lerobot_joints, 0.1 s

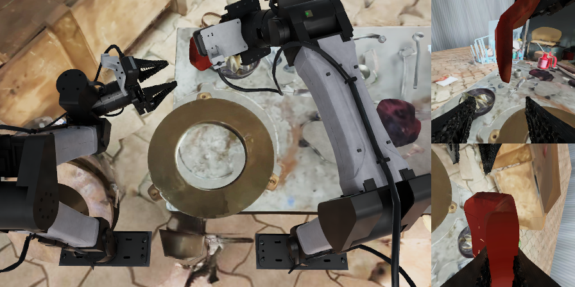R joints 16 92 99 -55 -25 -97, 381 -39 299, 46 58 -68, 65 31 70, 18. L joints 0 94 32 65 65 -3, 351 78 204, 43 -90 3, -90 -43 1, 56. Camera -31 -40 803, 35 2 -94, 2 -100 -1
{"right_j1.pos": 16.4, "right_j2.pos": 92.2, "right_j3.pos": 98.6, "right_j4.pos": -54.6, "right_j5.pos": -24.8, "right_j6.pos": -97.3, "right_grip.pos": 19, "left_j1.pos": 0.3, "left_j2.pos": 93.9, "left_j3.pos": 32.1, "left_j4.pos": 64.5, "left_j5.pos": 64.8, "left_j6.pos": -3.0, "left_grip.pos": 60}

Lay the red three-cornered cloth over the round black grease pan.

{"right_j1.pos": 16.4, "right_j2.pos": 92.2, "right_j3.pos": 98.6, "right_j4.pos": -54.6, "right_j5.pos": -24.8, "right_j6.pos": -97.3, "right_grip.pos": 16, "left_j1.pos": -6.4, "left_j2.pos": 95.9, "left_j3.pos": 35.4, "left_j4.pos": 61.9, "left_j5.pos": 58.3, "left_j6.pos": -1.8, "left_grip.pos": 53}
